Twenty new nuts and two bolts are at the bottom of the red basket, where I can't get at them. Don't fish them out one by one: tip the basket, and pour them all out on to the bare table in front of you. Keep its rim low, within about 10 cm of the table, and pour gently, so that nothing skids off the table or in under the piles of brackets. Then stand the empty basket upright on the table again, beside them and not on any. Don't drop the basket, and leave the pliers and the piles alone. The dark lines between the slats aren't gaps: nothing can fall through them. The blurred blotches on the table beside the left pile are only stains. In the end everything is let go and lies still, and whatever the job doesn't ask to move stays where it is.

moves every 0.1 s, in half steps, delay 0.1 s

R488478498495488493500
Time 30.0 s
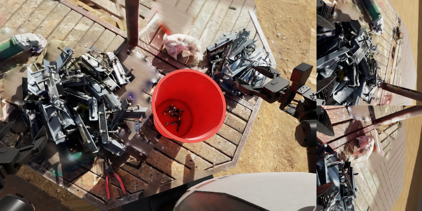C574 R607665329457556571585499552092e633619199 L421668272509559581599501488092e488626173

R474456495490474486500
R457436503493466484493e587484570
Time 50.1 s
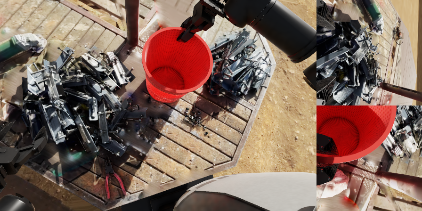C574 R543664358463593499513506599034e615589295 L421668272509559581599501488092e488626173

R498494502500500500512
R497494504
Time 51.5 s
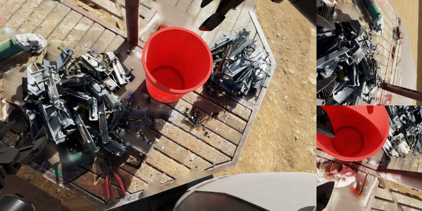C574 R553636358463593500513505599090e627577298 L421668272509559581599501488092e488626173

hold
hold
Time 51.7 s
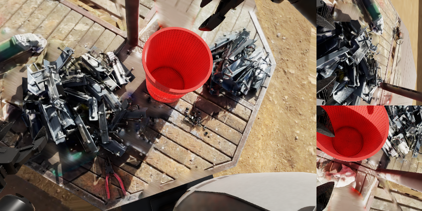C574 R553636358463593500513505599090e627577298 L421668272509559581599501488092e488626173

hold
hold
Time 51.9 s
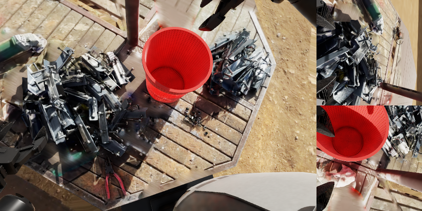C574 R553636358463593500513505599090e627577298 L421668272509559581599501488092e488626173

hold
hold
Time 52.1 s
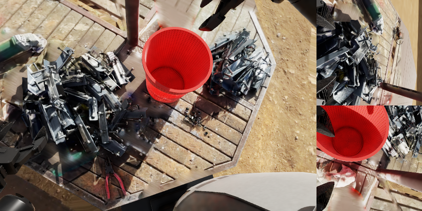C574 R553636358463593500513506599090e627577298 L421668272509559581599501488092e488626173

hold
hold
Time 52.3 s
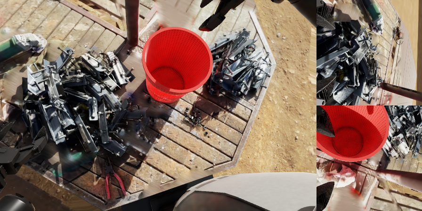C574 R553636358463593500513506599090e627577298 L421668272509559581599501488092e488626173

hold
hold
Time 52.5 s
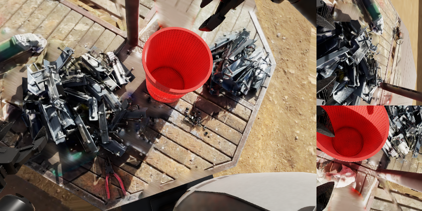C574 R553636358463593500513506599090e627577298 L421668272509559581599501488092e488626173

hold
hold
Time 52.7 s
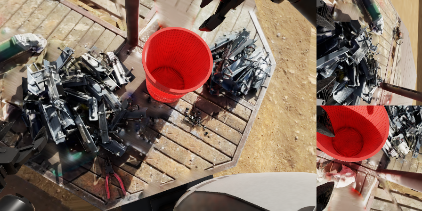C574 R553636358463593500513506599090e627577298 L421668272509559581599501488092e488626173

done
